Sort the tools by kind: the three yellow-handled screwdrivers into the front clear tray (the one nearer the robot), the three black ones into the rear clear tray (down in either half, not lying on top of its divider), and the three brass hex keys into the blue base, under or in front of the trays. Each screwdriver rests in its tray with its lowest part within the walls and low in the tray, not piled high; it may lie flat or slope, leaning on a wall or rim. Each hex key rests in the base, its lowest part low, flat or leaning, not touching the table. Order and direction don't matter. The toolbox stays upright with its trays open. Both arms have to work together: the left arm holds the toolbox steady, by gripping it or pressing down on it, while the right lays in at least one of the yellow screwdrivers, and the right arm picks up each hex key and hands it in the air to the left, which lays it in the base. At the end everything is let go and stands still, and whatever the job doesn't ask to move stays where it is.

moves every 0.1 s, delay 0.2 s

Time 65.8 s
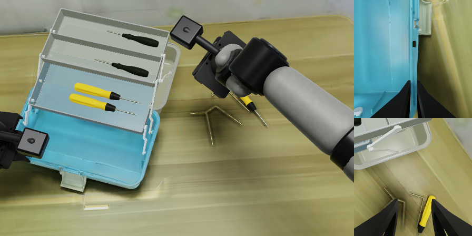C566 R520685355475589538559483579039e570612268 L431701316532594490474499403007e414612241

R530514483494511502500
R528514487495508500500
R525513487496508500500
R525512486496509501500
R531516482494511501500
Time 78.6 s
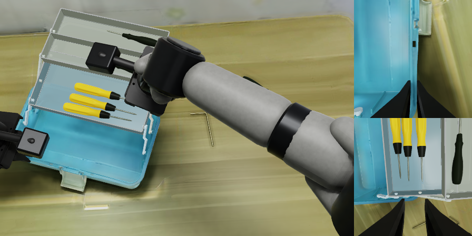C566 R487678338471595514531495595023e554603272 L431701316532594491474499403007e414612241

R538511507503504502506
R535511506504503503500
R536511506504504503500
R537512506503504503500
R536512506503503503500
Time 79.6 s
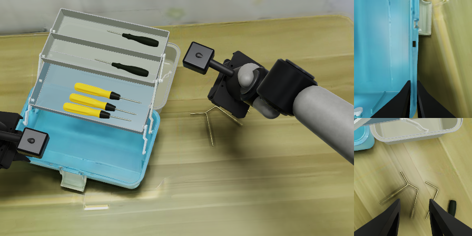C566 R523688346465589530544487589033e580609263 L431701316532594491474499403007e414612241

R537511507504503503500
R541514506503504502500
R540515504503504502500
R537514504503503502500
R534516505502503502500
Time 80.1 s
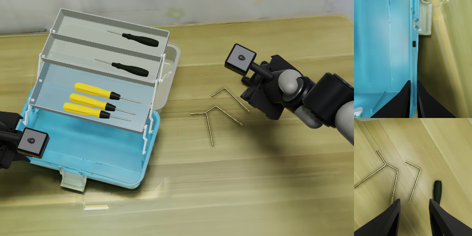C566 R539694350462585537549485586033e586612258 L431701316532594491474499403007e414612241

R528516506502503502500
R520515505
R514512504501501501500
R508508504
R501507504
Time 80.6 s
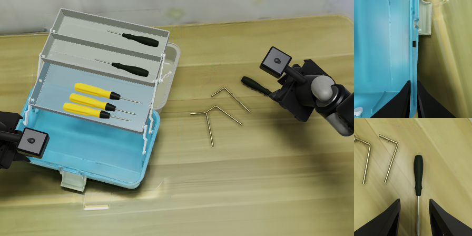C566 R554701353462582542554483582033e588616256 L431701316532594491474499403007e414612241

R498508504501500501500
R495508503
R496507502
R498505503
R498504504
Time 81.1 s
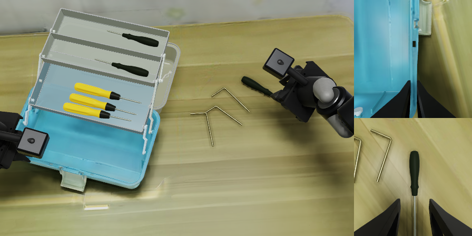C566 R555704355461581543555483582033e586619257 L431701316532594491474499403007e414612241

R497504503
R496505502
R498503502
R498501501
hold
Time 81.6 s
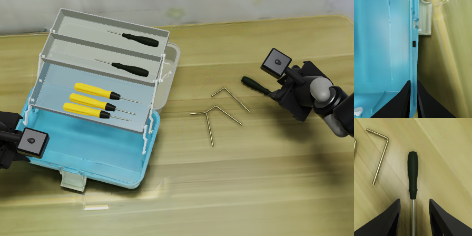C566 R555706356461581544555482581033e584620258 L431701316532594491474499403007e414612241

hold
R496504501500499501491
R494509503500499501491
R492513504500499500494
R490514503
R490511504
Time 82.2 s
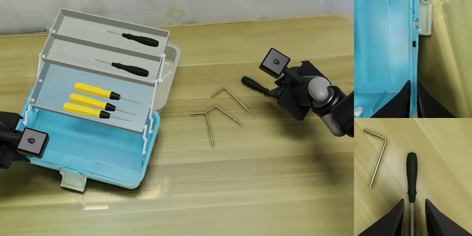C566 R554708357461581544555482582024e581622259 L431701316532594491474499403007e414612241

R492507503
R495506502
R496506502
R496506502
R495505502
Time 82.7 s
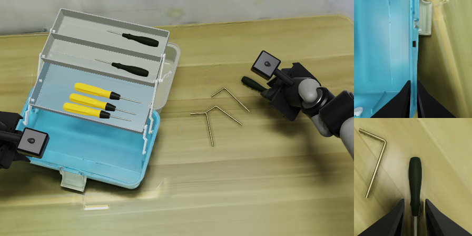C566 R551713359461581544555482582024e576625262 L431701316532594491474499403007e414612241

R495504502
R496504501
R497504501500499501476
R498503502500499501476
R498502500500500500489
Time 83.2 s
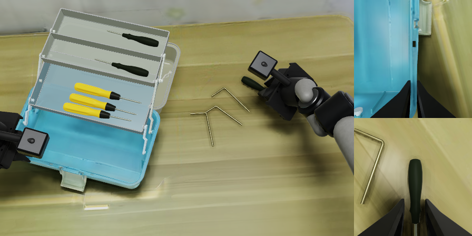C566 R550715360460581544555482582018e573626263 L431701316532594491474499403007e414612241

R498501499499500500493
R499502498499500500493
R500502499499500499493
R499501499
hold
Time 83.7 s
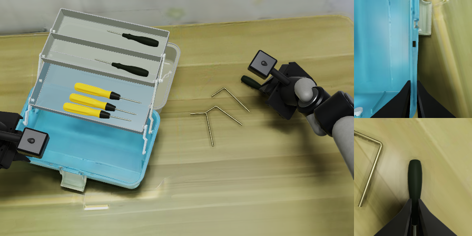C566 R550715361460580544555482582007e571626263 L431701316532594491474499403007e414612241

hold
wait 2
R500491499
R500481499
R503462502502498499493
R509444508504497498493
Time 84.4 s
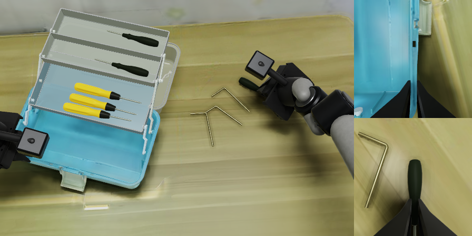C566 R548714359460581542554485583007e573624263 L431701316532594491474499403007e414612241

R502434510506496497493
R495434508505496497493
R479442506504496497493
R468447507504496497493
R463463507504496498493
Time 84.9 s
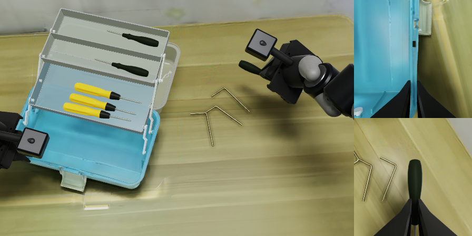C566 R546693359459582541548481585007e584613260 L431701316532594491474499403007e414612241

R462476506504496499493
R461485504503496499493
R471490502502497500493
R471489505503497500493
R468491506503497499493
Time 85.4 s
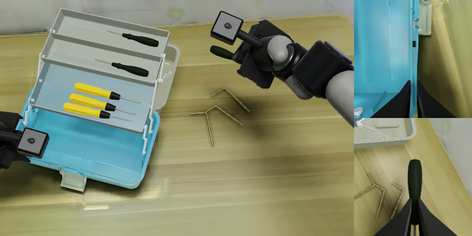C566 R531679359460582541543477587007e581607263 L431701316532594491474499403007e414612241

R460493506503497498493
R469494504503498499493
R473494505503498499493
R472495506503498498493
R462495506503497499493
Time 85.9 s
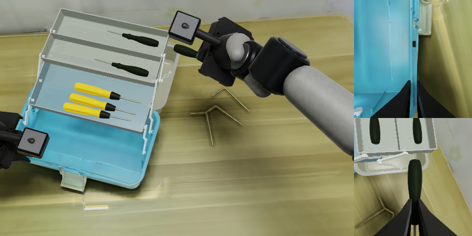C566 R513677359459581541538474589007e573608267 L431701316532594491474499403007e414612241

R467493503503496500493
R473494504503497499493
R473496506503498498493
R464496506503498498493
R467493504502497500493
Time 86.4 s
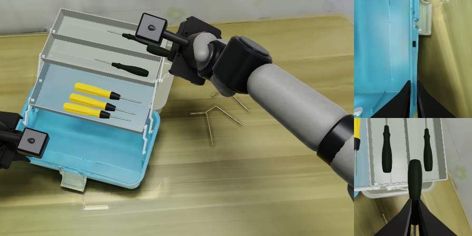C566 R500677360459582541533472590007e565609270 L431701316532594491474499403007e414612241

R469493504502497500493
R470494506503498499493e476504504
R463495505503497499493e470504504
R467495502501497501493
R471502502501497501493
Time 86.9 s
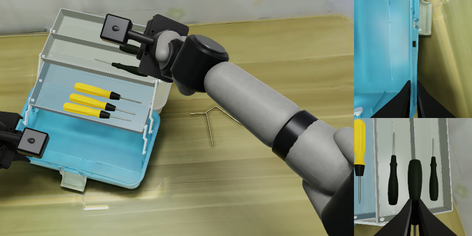C566 R486677361461582542528468590007e553610272 L431701316532594491474499403007e414612241

R477505506
R476508504501498500493
R471504502501497501493
R478499502501497502493
R486503502
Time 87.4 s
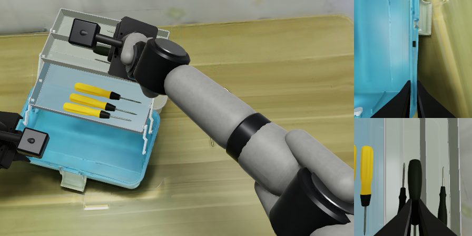C566 R474680362461582541525466591007e540611272 L431701316532594491474499403007e414612241

R493507503
R496509502
R493506501
R493503502
R494503501
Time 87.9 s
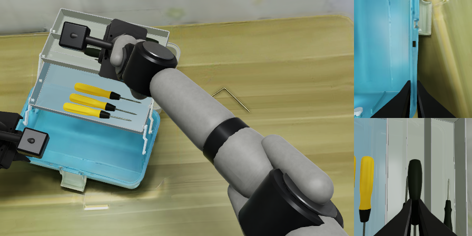C566 R470683363460582541524466591007e532610272 L431701316532594491474499403007e414612241

R495504501
R495504501
R495503501
R495501499500499501514
R496500499500500501514
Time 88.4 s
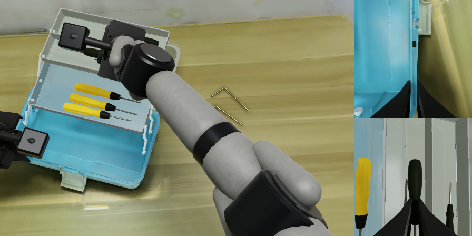C566 R469685364460582541524466591007e528611271 L431701316532594491474499403007e414612241

R498499500501500501512
R499498501
R500498502
R501497503
R500498503
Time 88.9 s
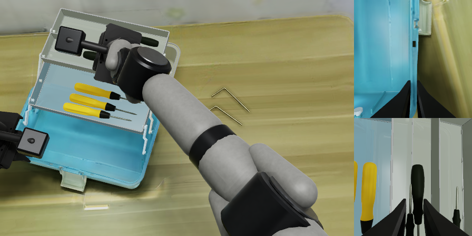C566 R467686362459582540524467591020e528611271 L431701316532594491474499403007e414612241

R501499502
hold
hold
hold
hold
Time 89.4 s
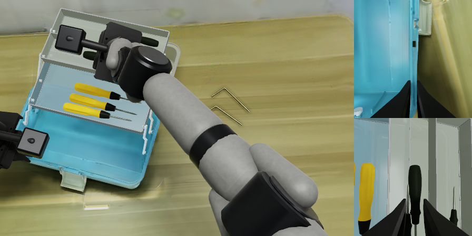C566 R467685363459581541524466591020e528611271 L431701316532594491474499403007e414612241

R501491499
R503482497
R516471496498502499500
R527464494497505500500
R538476492496506499518
R544493490496506499518
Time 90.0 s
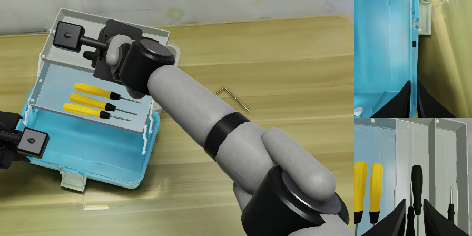C566 R469678360458582539525469592020e535607272 L431701316532594491474499403007e414612241

R543502488495507499510
R541506487494507499515
R537507487494506499514
R537508486494505499509
R537510486494505500506
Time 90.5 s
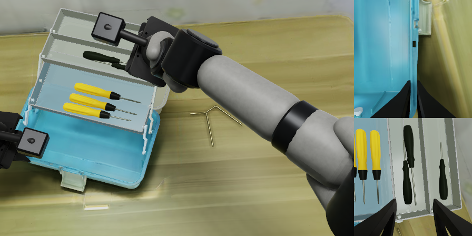C566 R485674356461584537533475591043e553604272 L431701316532594491474499403007e414612241

R538511486495506500506
R537512485494506499500
R537515483493506499500
R536515483493506499500
R535514483494506499500
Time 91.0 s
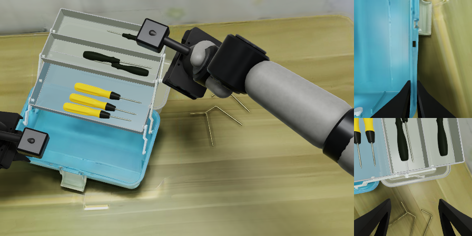C566 R504677351465587534543483589056e568603269 L431701316532594491474499403007e414612241

R535516483494506499500
R534517483494506500500
R535519483494506500500
R531523484494506499500
R528526485494505499500
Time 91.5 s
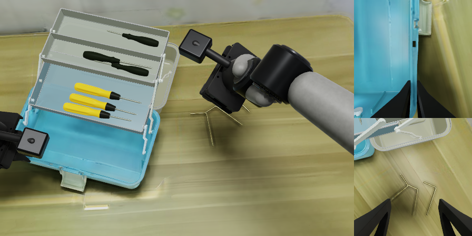C566 R522683346468590530552490585056e577604265 L431701316532594491474499403007e414612241

R525528486493505500500
R520531489493506500500
R514531492495505500500
R505526494496504501500e497518499
R498519497497502501500
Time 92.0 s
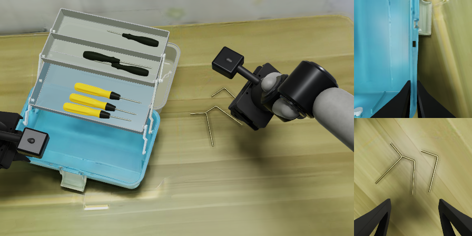C566 R536695341473593525560496580056e581607262 L431701316532594491474499403007e414612241

R499514497497502501500
R499514496
R498512498
R495510498
R494508498
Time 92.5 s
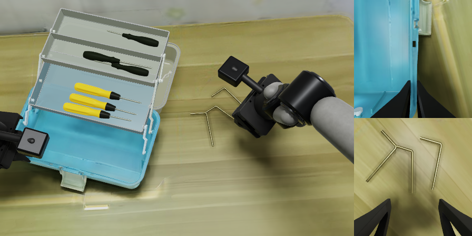C566 R538703341474594523563498577056e580612262 L431701316532594491474499403007e414612241

R495507499
R496507499
R496507499
R495507499
R495504499
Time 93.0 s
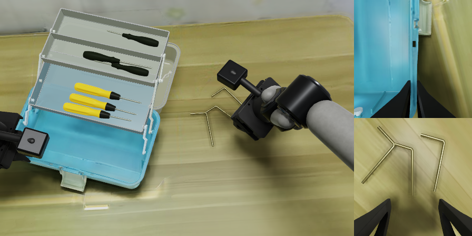C566 R538706341474594523563499577056e578614263 L431701316532594491474499403007e414612241

R495502499
R496501499
R496501499
R497501499
R497501498
R497501499
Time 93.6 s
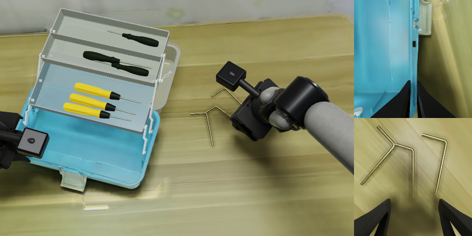C566 R537707341474594523563499577056e578615263 L431701316532594491474499403007e414612241

R498501499
hold
hold
hold
R499502500500501500483
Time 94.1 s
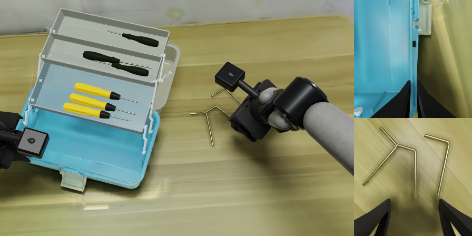C566 R537708340473594522563500578056e578615263 L431701316532594491474499403007e414612241

R499504501500500500483
R498506501500500499491
R499506500
R499504500
R501505501500501500491
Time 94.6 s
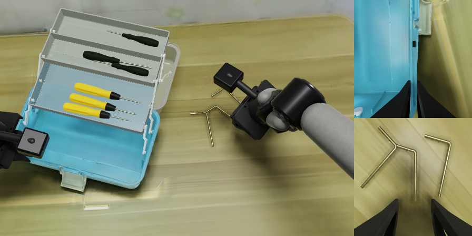C566 R536709341473594522563500578038e577616263 L431701316532594491474499403007e414612241

R502505502500501500491
R500506501500500500495
R498505500
R498505500
R499505501
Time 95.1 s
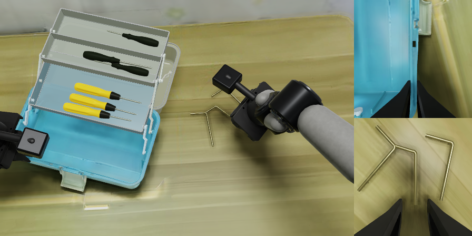C566 R536711341473594522563500577029e575617263 L431701316532594491474499403007e414612241

R500506501
R500505501
R499504500
R498505501
R499504501
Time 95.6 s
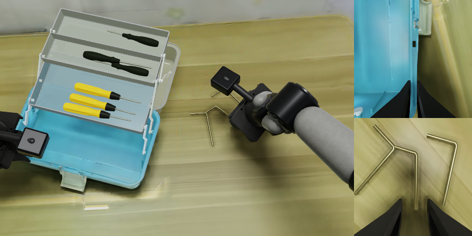C566 R535713341473594522563500578029e574619264 L431701316532594491474499403007e414612241

R499504500
R499504500
R500504501
R499504500
R499503501
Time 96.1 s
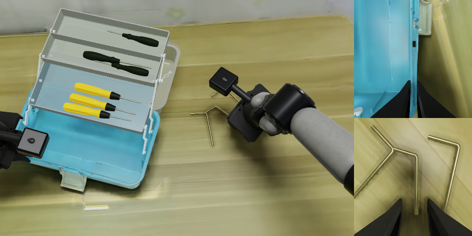C566 R534715342473594522563500578029e572620264 L431701316532594491474499403007e414612241

R499503501
R500503500
R500500500
hold
hold
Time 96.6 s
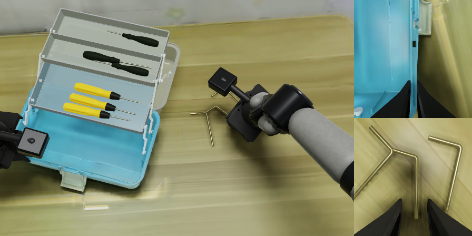C566 R534716342473594522563500578029e571620264 L431701316532594491474499403007e414612241

hold
R500500500500500500470
R500501500500500500470
R500501500500500500484
hold
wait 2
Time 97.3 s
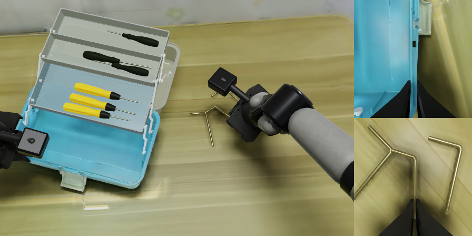C566 R534716342473594522563500578003e572620264 L431701316532594491474499403007e414612241

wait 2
R500491499 L500500500500500500524
R500482499 L500500500500500500524
R498475498500493504498 L500500500500500500520
R499471500501487508498
R499472497501484510498 L497491500
R497474495501484509498 L496482501
R493475493502483510498 L495468502
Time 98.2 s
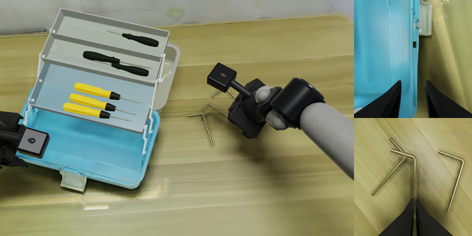C566 R531708341462591517553506584003e576616263 L431701316532594491474499403029e413612241

R490475493503484511498 L494461502500500499500
R491477492504485511498 L505464500500502492500
R491478491504485512498 L514470497500504485500
R489478490505485512498 L524476495501506481500
R488479490505486513498 L526481495501505481500
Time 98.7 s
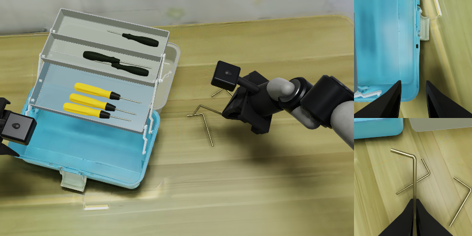C566 R526697337441580507526511596003e583612261 L433686317540591491472502404029e411606239

R487480489505487513498 L526485494501504482500
R488481489506487513498 L526485495501504482500
R487481488507488514498 L529484495502504481500
R486482488507488514498 L530483496503504481500
R486483487507489514498 L530484495503504481500
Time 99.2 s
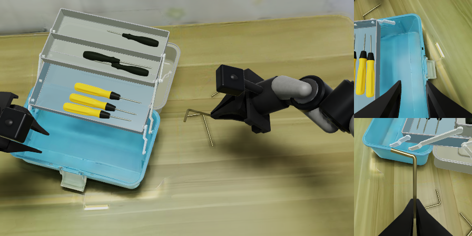C566 R519686332423564497500504600003e587613258 L447676316567574490467516407029e411609238

R486482489508490515497 L531483496503504481500
R486481489508491516498 L532483495503504481500
R485481489508491516498 L531482495504503481500
R485483489509492516498 L532481495504503480500
R483482489509493516497 L532481496504502480500
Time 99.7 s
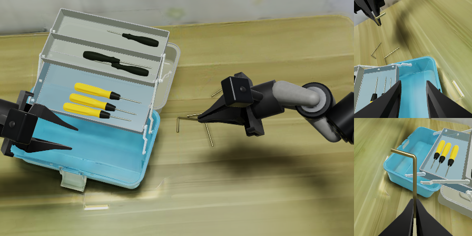C566 R512677326410543488481487597003e587620256 L462668314586549489470532410029e412616238

R484482489509494516497 L532482495505502480500
R485482490509495516497 L531482495505502481500
R491489494506497511497 L519488498503501488500e506507503
R492491494505498509497 L516489499503500490500e506505503
R492488495505498509497 L516488500503499489500
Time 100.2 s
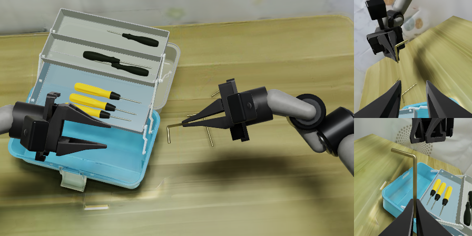C566 R505668320404520483477467591003e585628254 L477660312597521488479547414029e416625238

R491488495505498510497 L516489499502499489500
R493490496504498508497 L513493498502500491500
R495493497503499506497 L511493499502500493500
R496492498503499505497 L510494500502500495500
R496492498502500504497 L508496500501499496500
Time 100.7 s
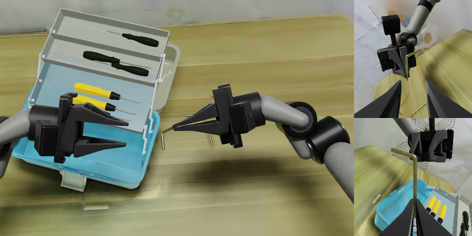C566 R501664317402508480479457588003e582633254 L484657312599508489486553416029e418628239

R497494498502500503497 L507496500501499497500
R498494499502500503497 L506497499
R496494498502500503497 L506497498501500498500
R496492499502500503497 L506497498
R496492499502500504497 L507498498501501498500
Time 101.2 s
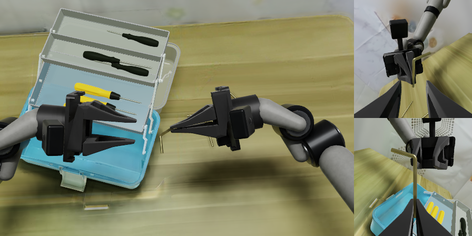C566 R500663316402504480480453586003e581634253 L487655313600502490491554417029e420630240

R497493499502500503497 L505500498
R498495500 L503500498
R499495501 L500501498
R499495501 L500502498
R499495501 L500502498
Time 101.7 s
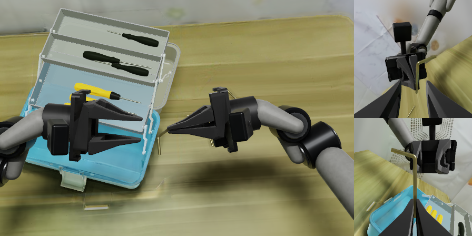C566 R499662315402501480481452585003e580635253 L490653313599500490492555417029e421631240

R500496501 L500501498
R500497501 L500501498
R500498501 L500501498
hold
hold
hold
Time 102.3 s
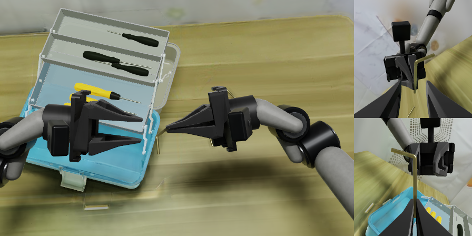C566 R498661315402501480482451585003e580635253 L490654312599500490492556417029e421631240

hold
L507501498
L513501497
L515499498
L512498500
L511498501
L510498501
L508498501
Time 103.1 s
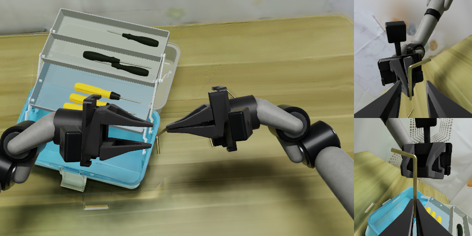C566 R498661315402501480482451585003e580635253 L494655311599501489491556418029e421631240

L507498501
L507499501
L507498502
L508498502
L506498502
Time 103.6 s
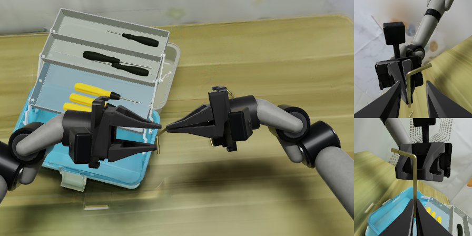C566 R498661315402501480482451585003e580635253 L497655310599501489491556418029e421632240

L504498502500500499471
L502498502500500499471
L501499502500499499484
hold
hold
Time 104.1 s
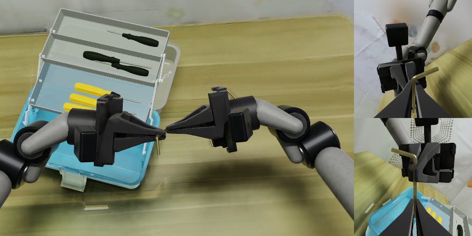C566 R498661315402500479482451585003e580635253 L499654311599500489491557418003e422632240

hold
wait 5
R501500500499500500517
R500499500500500500517
R500499500500499500514
L500497501
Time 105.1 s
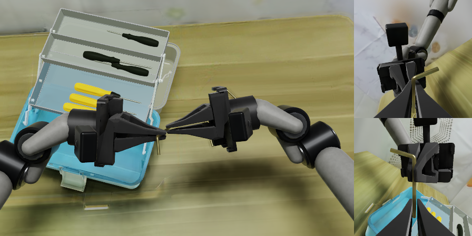C566 R498661316402500480482451585011e580635253 L499655311599500490492556418003e422632240

L500497502
L499498501
hold
R508501500 L491499502
R517500502 L482500503
